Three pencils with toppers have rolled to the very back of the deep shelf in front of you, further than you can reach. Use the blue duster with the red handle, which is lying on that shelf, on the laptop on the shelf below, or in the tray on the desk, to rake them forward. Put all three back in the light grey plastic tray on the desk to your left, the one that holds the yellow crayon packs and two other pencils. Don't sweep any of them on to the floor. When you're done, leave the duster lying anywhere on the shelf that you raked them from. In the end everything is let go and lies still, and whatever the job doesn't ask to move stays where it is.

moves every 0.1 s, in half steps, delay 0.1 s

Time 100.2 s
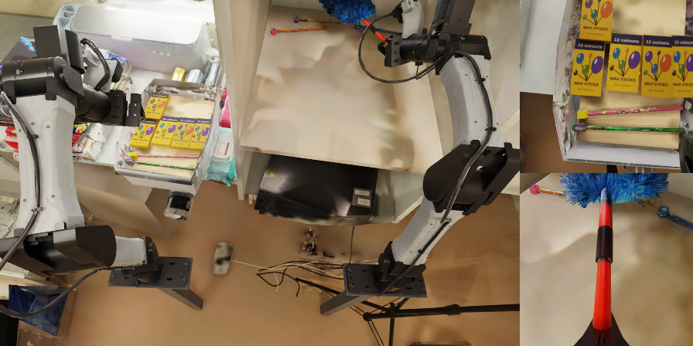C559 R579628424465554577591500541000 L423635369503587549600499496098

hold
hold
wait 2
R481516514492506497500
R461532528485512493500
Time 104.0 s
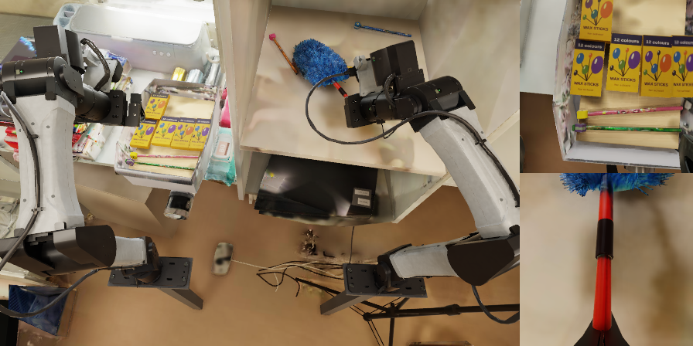C559 R554637375483577561596499528000 L423635369503587549600499496098

R529536407482514484500
R533536408486516483500
R533536408488518481500
R531536394492518479500
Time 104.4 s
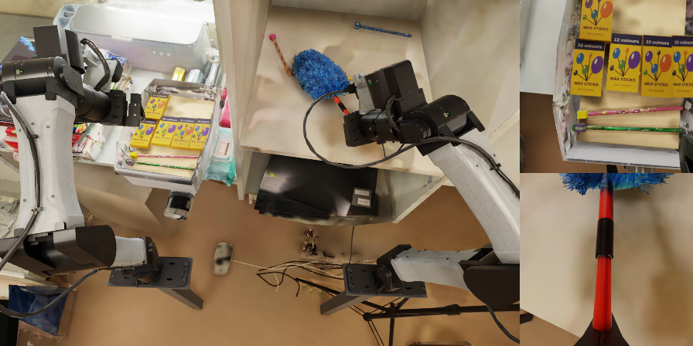C559 R552637363484578561596498528000 L423635369503587549600499496098

R537530414490516481500
R542528419494520481500
R542528419498522480500
R538526406502520478500
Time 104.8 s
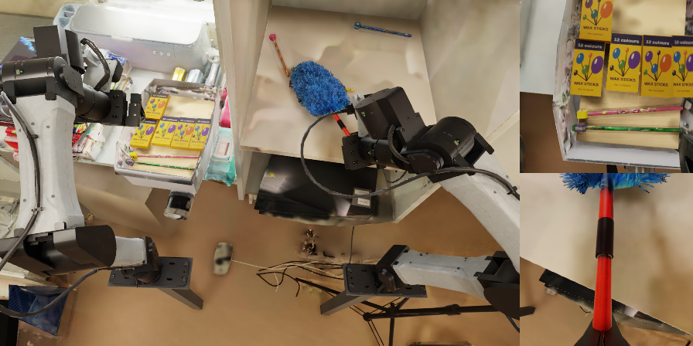C559 R550637350484577561596497528000 L423635369503587549600499496098

R545524429500522480500
R557522464500524480500
R560522494500526478500
R553484511511518487500
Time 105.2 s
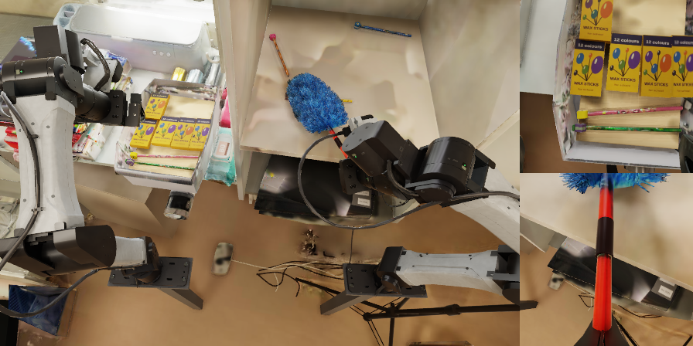C559 R548638339484577562596497528000 L423635369503587549600499496098

R544448522524510498500
R549418547533506505500
R552398571541506512500
R559420584535508506500
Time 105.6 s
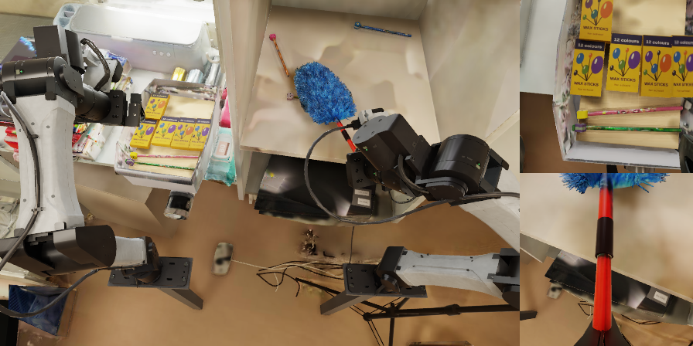C559 R552632343485572567597499524000 L423635369503587549600499496098

R551454583524506500500
R540480578516502494500
R536492577512502495500
R536500579508502495500
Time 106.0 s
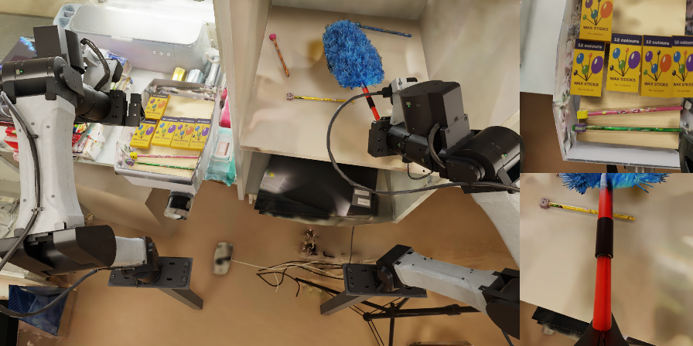C559 R561624356487563577599501516000 L423635369503587549600499496098

R538504576506504495500
R540506578506504495500
R540504576506504495500
R542504576506506495500
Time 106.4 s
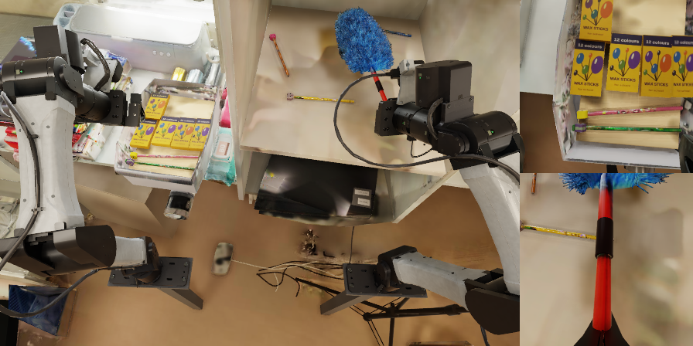C559 R568625369491562578599500511000 L423635369503587549600499496098

R542500576506508495500
R544496578508508497500
R546488578510510499500
R548480577514510499500
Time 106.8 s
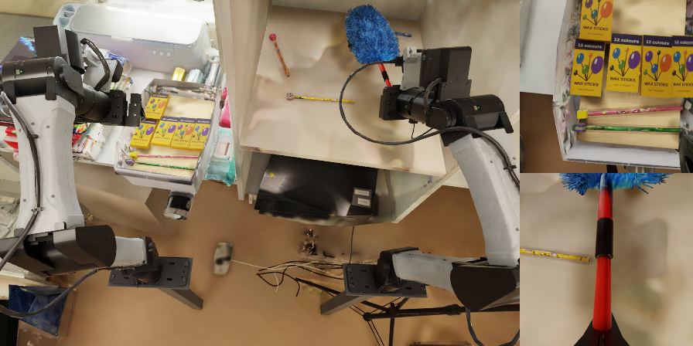C559 R574628379495564577600499508000 L423635369503587549600499496098

R548476579514510499500
R548476577514510497500
R550478579512512497500
R550482577510512497500
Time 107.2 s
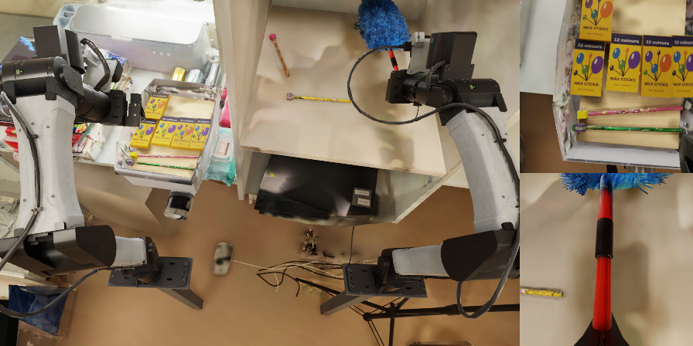C559 R581629392498562578600500502000 L423635369503587549600499496098

R550482573510512497500
R540482552510510497500
R534484541508510497500
R530482535508510497500
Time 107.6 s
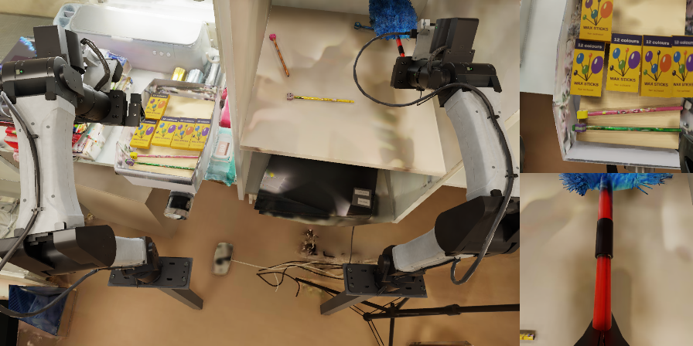C559 R588629403502561579600500498000 L423635369503587549600499496098

R532480537508510497500
R532486535506510497500
R529488527506508497500
R526488521506508497500
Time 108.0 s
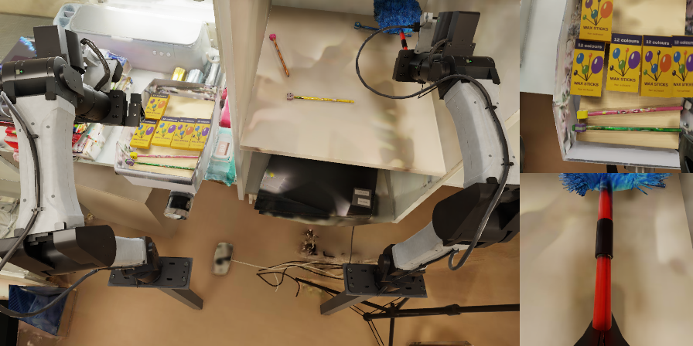C559 R590629408504559580600500496000 L423635369503587549600499496098

R524488520506508497500
R524486520506508497500
R524486520506508497500
R524486518504508498500
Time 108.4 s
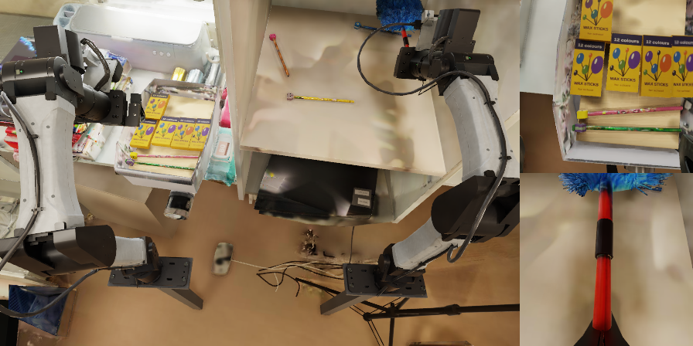C559 R592629411505559581600500494000 L423635369503587549600499496098

R522488514504508498500
R519488508504506498500
R516492502502506498500
R516490502502506498500
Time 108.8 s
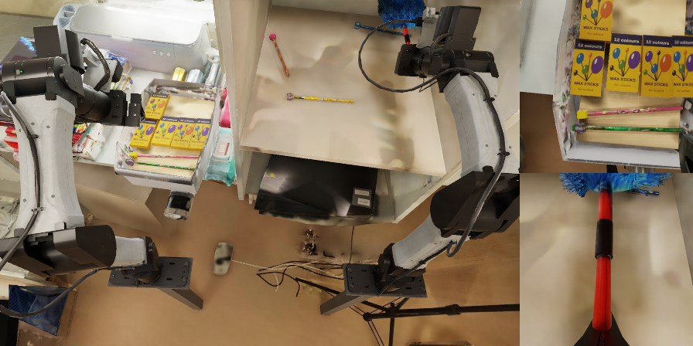C559 R593629413505558581600500493000 L423635369503587549600499496098

R514490503502506498500
R514492503502506498500
R514494501502506498500
R514496501502506498500
R514496501502506498500
R514496501502506498500
R514496501502506498500
R514496501502506498500
R514496501502506498500
R512496501
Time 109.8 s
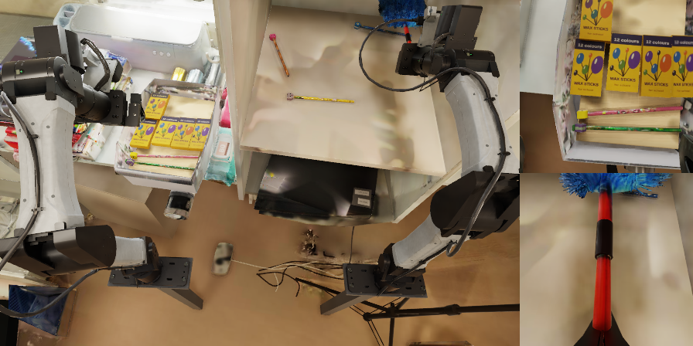C559 R593628414506558581600500493000 L423635369503587549600499496098

R508498499
R506498499
R504498500
R504498500
R504498500
R504498500
R504498500
R504498500
hold
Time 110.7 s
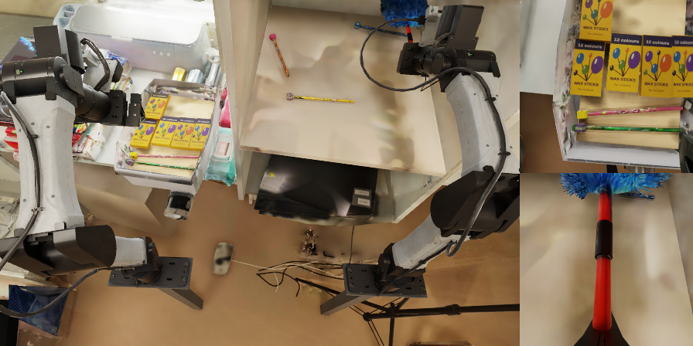C559 R594628414507557582600499492000 L423635369503587549600499496098

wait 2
R504516516484502500500
R505536534466502502500
R504562538454502503500
R502594520444500504500
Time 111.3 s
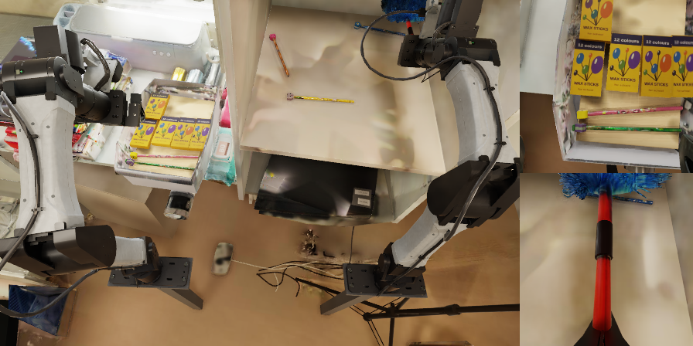C559 R595626420507560580600499492000 L423635369503587549600499496098

R498614484446500504500
R496606464454500505500
R498572458468500503500
R497544470480500502500
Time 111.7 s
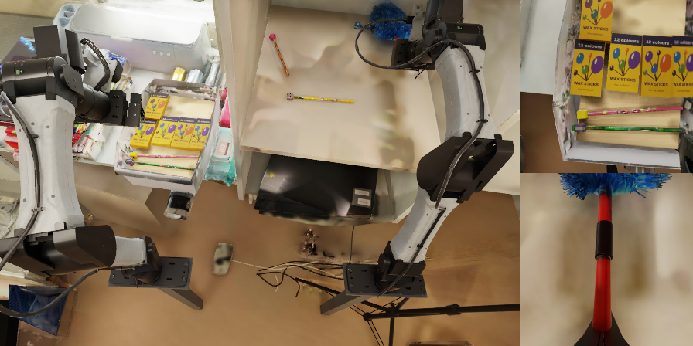C559 R595638423507574567600498492000 L423635369503587549600499496098

R482530444478500502500
R467522419474502503500
R457516396470504501500
R447514379468504501500
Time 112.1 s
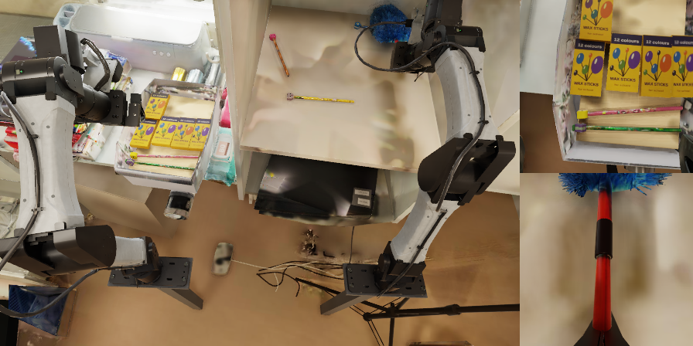C559 R595639420507575565600498491000 L423635369503587549600499496098

R443518375468502501500
R447520375468504501500
R453526376470506501500
R457532376470506499500
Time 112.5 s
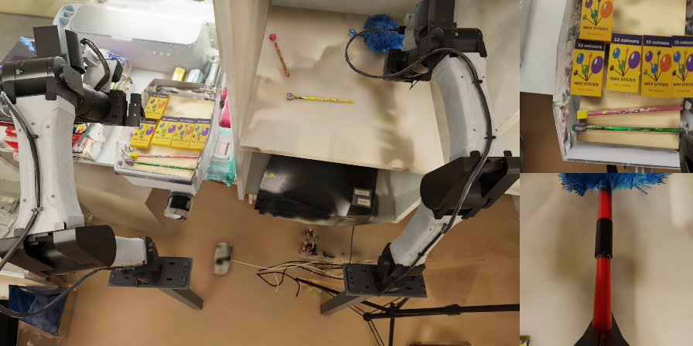C559 R587636409508578562600498491000 L423635369503587549600499496098

R459536376472506499500
R461536375472506497500
R463538375471506495500
R465538377473506495500
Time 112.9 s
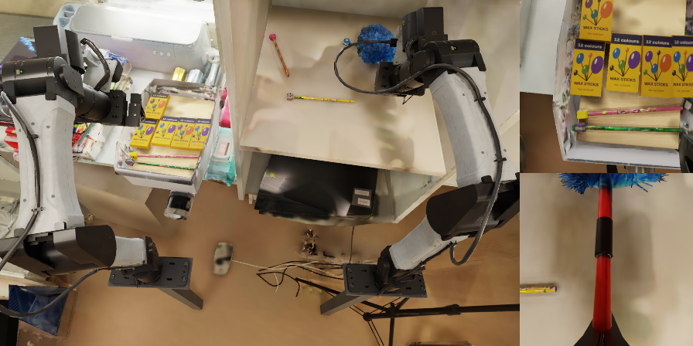C559 R578635394508580559599497489000 L423635369503587549600499496098

R469540377473508493500
R471538374475508493500
R475538376475508491500
R477538376479508488500
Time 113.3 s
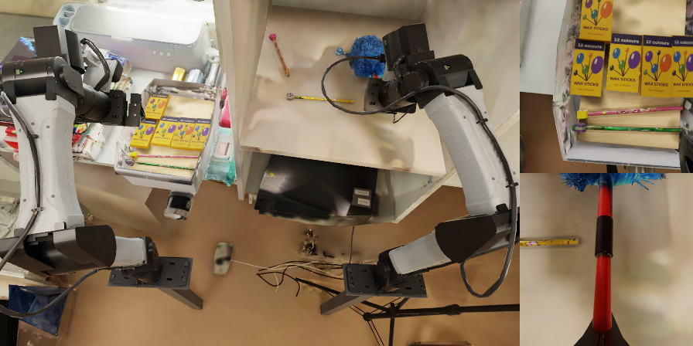C559 R571635380509581557599497489000 L423635369503587549600499496098

R479540377480510486500
R483540379484510486500
R488538383486512483500
R492538386490514483500
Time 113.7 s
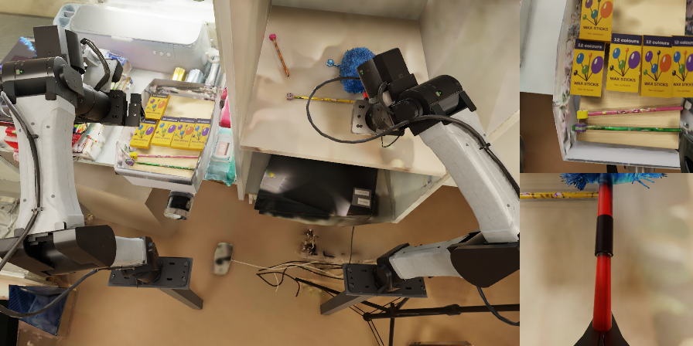C559 R562636366510581558599495489000 L423635369503587549600499496098

R495536390494514481500
R512532418492514481500
R531526447490516481500
R546488481505508487500
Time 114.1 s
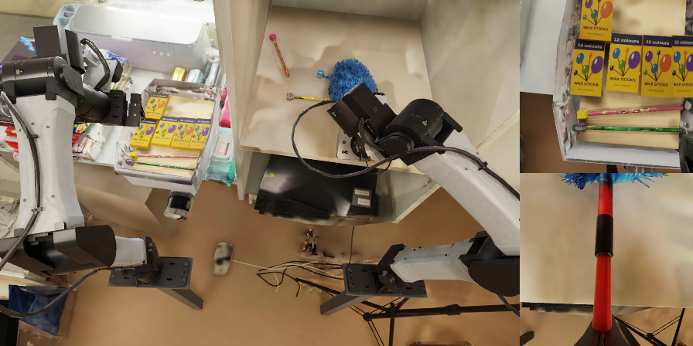C559 R555638354511580559599495489000 L423635369503587549600499496098

R550452497517498492500
R553430527528486497500
R556418555538478502500
R546446576532474501500
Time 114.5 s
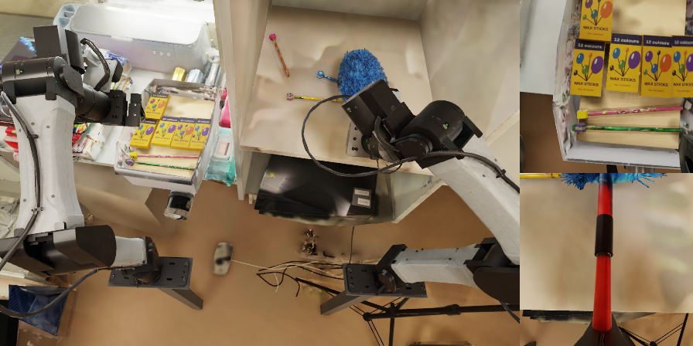C559 R560632356509575566599498488000 L423635369503587549600499496098

R525482582520466496500
R507516586509460491500
R488524562501462492500
R486522560502462496500
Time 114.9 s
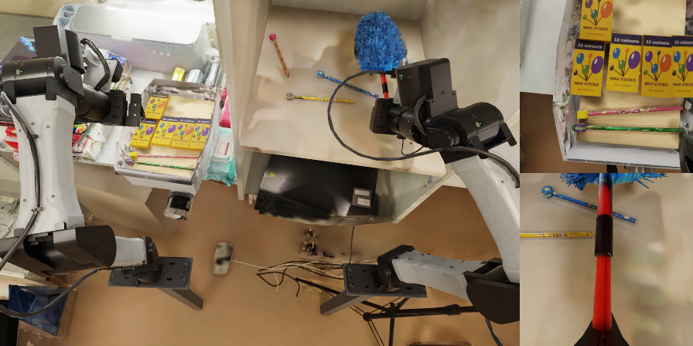C559 R570627369504566575600501494000 L423635369503587549600499496098

R491518565504462498500
R502524578506464499500
R496524559504470500500
R490524557504466500500
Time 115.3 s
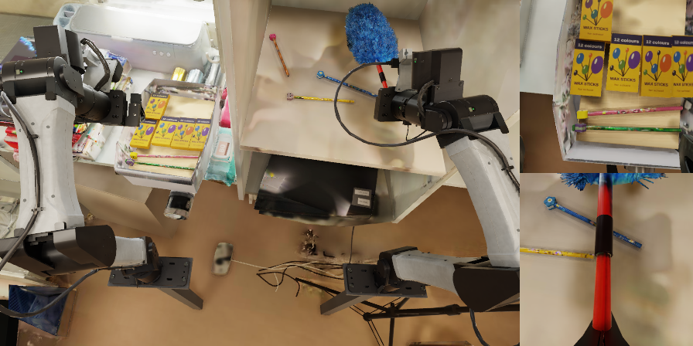C559 R573630380496564576600500505000 L423635369503587549600499496098

R490518563506464501500
R498520577506464501500
R498518559504472502500
R492510557506470503500
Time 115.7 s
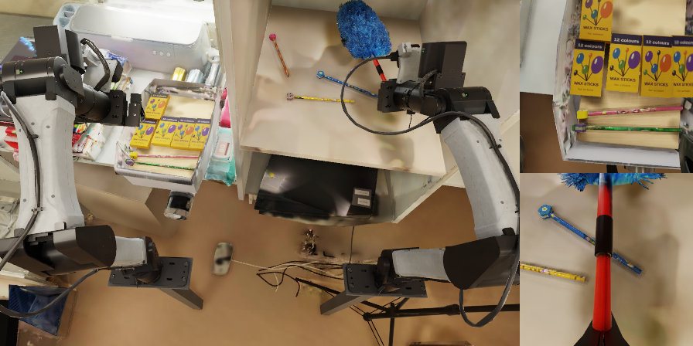C559 R576634390488564576599500515000 L423635369503587549600499496098

R494498561513466505500
R498494577515464505500
R498496559512472503500
R494498559510470503500
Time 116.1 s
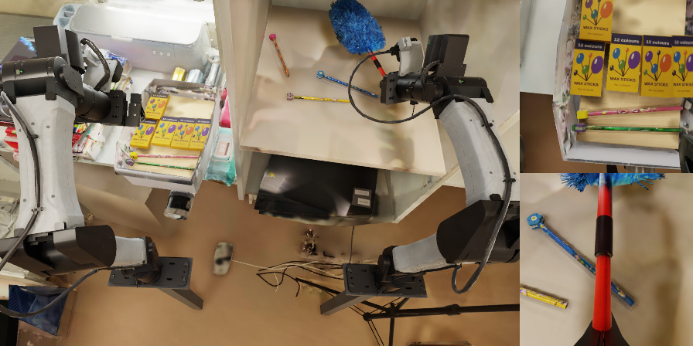C559 R579638401480563575597501525000 L423635369503587549600499496098

R494496559511468505500
R498496577513464505500
R498500555511472505500
R495506553509470505500
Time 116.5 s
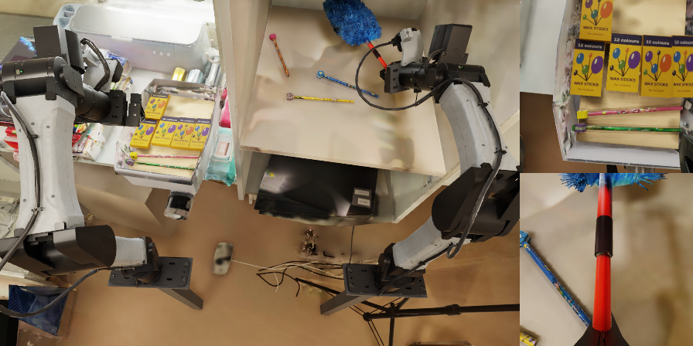C559 R582639413472560575594501535000 L423635369503587549600499496098

R494504555509468505500
R497500567511466505500
R497506549507472505500
R494510537503474506500
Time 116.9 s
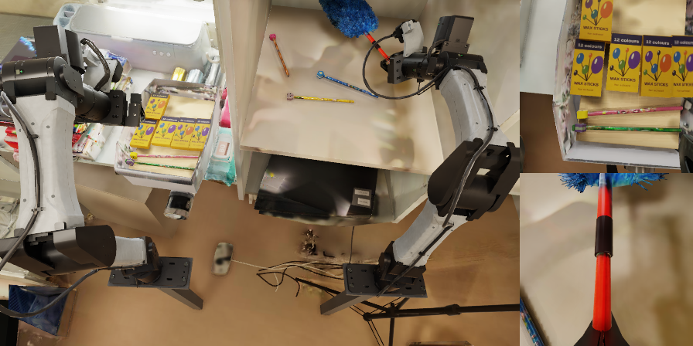C559 R585641424464556575590499544000 L423635369503587549600499496098

R489506529503474506500
R487502528503474508500
R488510517499478508500
R487516509495480507500
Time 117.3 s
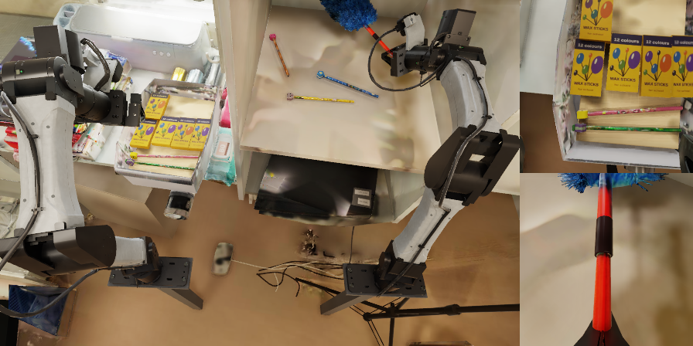C559 R587641431459553574587497550000 L423635369503587549600499496098

R484518506493482507500
R484516504493482507500
R484516500493484509500
R486518499493484509500
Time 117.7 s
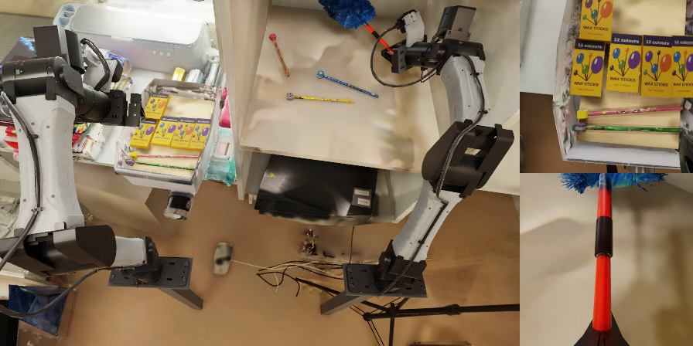C559 R588641435456552573584496553000 L423635369503587549600499496098

R488518499493484509500
R486516497493486509500
R483516492491488509500
R482516486491490509500
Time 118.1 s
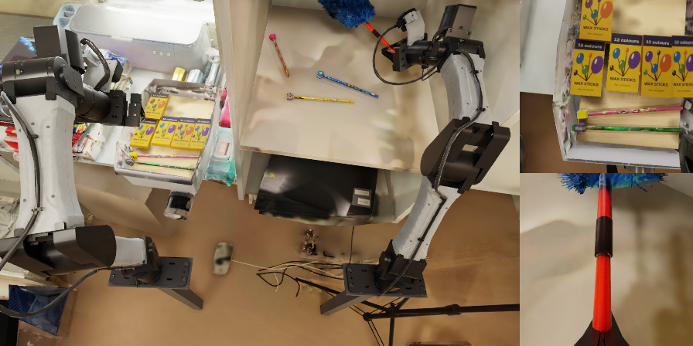C559 R589642437455552573583496555000 L423635369503587549600499496098

R480512486493490509500
R480512486493490507500
R480514486493490507500
R482514486493490507500
R482514486493490509500
R480512486493490509500
R480512486491490509500
R482512486491490509500
R483512488493490509500
R481512488493490509500
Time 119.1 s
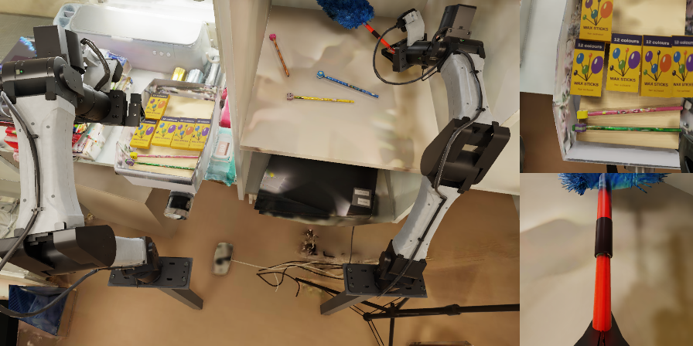C559 R588642437454552572583496556000 L423635369503587549600499496098

R483514488493490509500
R483514488493490507500
R470530503484490502500 L479484494506496501500
R459546516476490497500 L457468488512492501500
R458564518476492497500 L440454482516490502500
R452586505474494497500 L439442478522492502500
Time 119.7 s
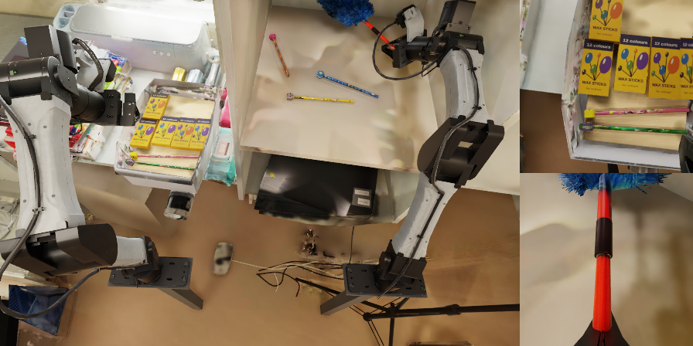C559 R588642441455553572583494556000 L419634369500587550600499501098

R455594489474494501500 L447438477522496502500
R465588490480494502500 L451440477522498502500
R473578493486496501500 L452442481520500502500
R474564497492496503500 L452446481520500500500
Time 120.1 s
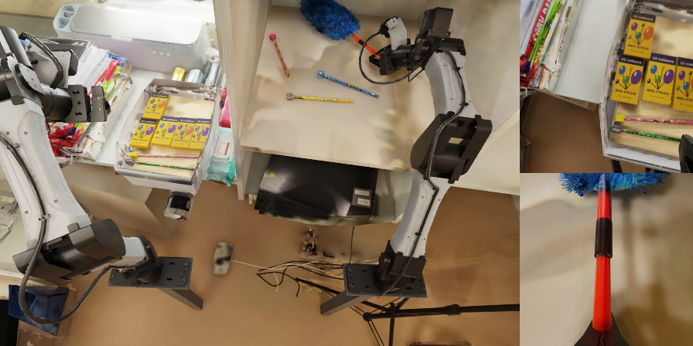C559 R584653442455560566582498557000 L407625365493580559600501510098

R473542493494496503532 L452450485520500500500
R474540485488496503532 L452452487520502498500
R479516472482496504521 L473468495514506499500
R482490460478496504500 L496482500508510497500
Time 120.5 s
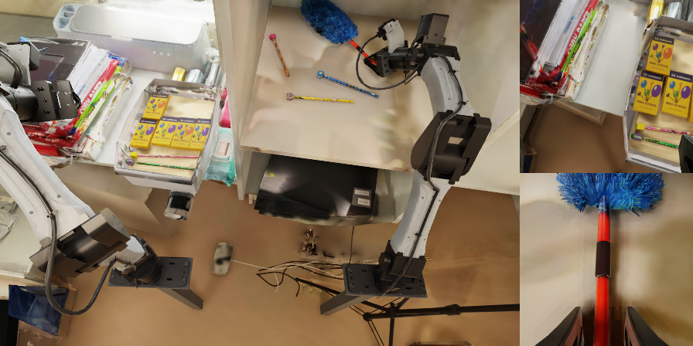C559 R584654445456556570582494557030 L396617361488574566599501516098

R485464453478496504500 L513494505504510498500
R487444455482496504500 L513496505504508498500
R465468457478500504500 L509494505504506498500
R442504460472504503500 L508494503504506498500
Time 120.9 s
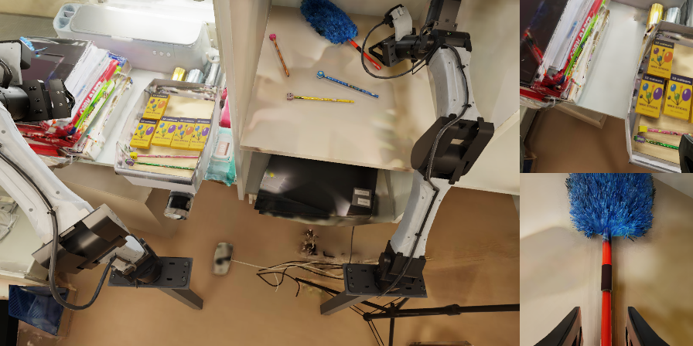C559 R583640442456554572582491557031 L395616361489573567599501515098

R418542462464508504500 L508496503502506500500
R400540464468512503500 L509496505502506500500
R400532464472516503500 L506496503
R410518465478520502500 L506496503
